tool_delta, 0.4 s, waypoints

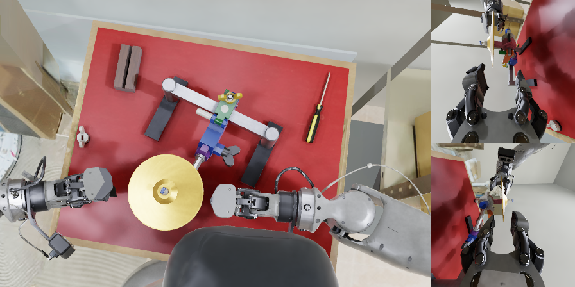R 1 1042 68, -100 1 8, -1 -100 0, 35. L -199 1067 96, 98 10 14, -8 98 -15, 60. Camera 1255, 0 99 17, 100 0 0

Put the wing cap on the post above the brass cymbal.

R500500500500500500501 L464524483469469471501
